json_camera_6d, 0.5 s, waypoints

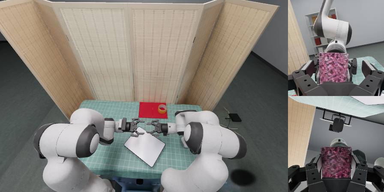R 34 260 931, -100 -1 4, -3 85 -52, 53. L -2 244 890, 100 2 -1, -2 84 -54, 84. Camera 1063, 0 -70 -72
{"right": {"position": [0.034, 0.260, 0.931], "rotation": [0.030, 0.522, 0.853, -0.033, 0.853, -0.521], "gripper": 0.053}, "left": {"position": [-0.002, 0.244, 0.890], "rotation": [-0.001, -0.543, -0.840, -0.020, 0.840, -0.543], "gripper": 0.084}}

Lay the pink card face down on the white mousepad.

{"right": {"position": [0.021, 0.265, 0.921], "rotation": [0.007, 0.535, 0.845, -0.019, 0.844, -0.535], "gripper": 0.043}, "left": {"position": [-0.002, 0.244, 0.890], "rotation": [-0.001, -0.543, -0.840, -0.020, 0.840, -0.543], "gripper": 0.084}}
